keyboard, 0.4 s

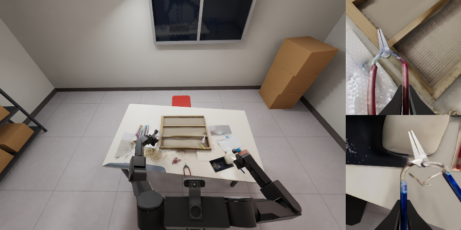R 481 1123 479, 4 99 14, 93 -9 37, 8. L -181 1153 738, 46 78 43, 72 -5 -69, 8. Camera 1216, -2 74 68, 100 3 0

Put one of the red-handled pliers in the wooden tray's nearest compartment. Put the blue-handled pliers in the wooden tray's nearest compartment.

R> a93 w60 i3 q7 j5 x8 L> d66 f9 s25 k3 e11 l1 x8
